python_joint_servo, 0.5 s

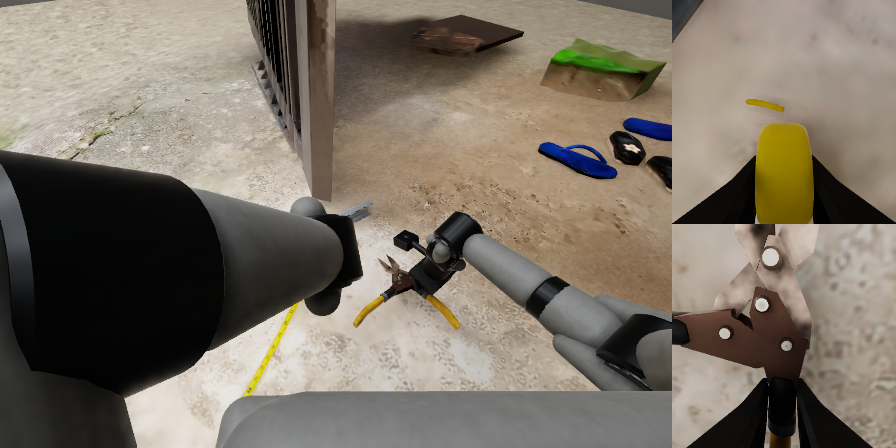R joints -16 24 -34 -90 0 69 -28, 499 -140 84, 14 13 -98, 65 -76 -1, 18. L joints -39 -37 110 -50 -119 1 -30, 540 148 37, 40 -13 -91, -30 -95 1, 30. Torso joints 12. Base. Camera 66 59 747, 69 0 -72, 0 -100 0
right.servo_j([-0.273, 0.415, -0.592, -1.571, -0.002, 1.198, -0.495])
right.gripper.move(0.018)
left.servo_j([-0.678, -0.653, 1.913, -0.871, -2.073, 0.023, -0.522])
left.gripper.move(0.030)
torso.move(0.012)
base.move(0.000, 0.000, 0.000)

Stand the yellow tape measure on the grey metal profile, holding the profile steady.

right.gripper.move(0.000)
left.servo_j([-0.807, -0.758, 2.047, -1.080, -2.150, 0.004, -0.604])
left.gripper.move(0.000)
